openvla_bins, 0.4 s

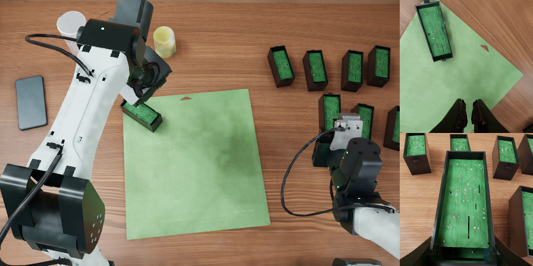R 310 -1 844, 7 -62 78, 100 3 -6, 40. L -99 -95 746, 15 15 98, 71 -71 0, 3. Camera 863, 1 -35 -94

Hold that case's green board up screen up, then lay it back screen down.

113 108 99 168 143 88 79 149 130 105 174 124 136 7
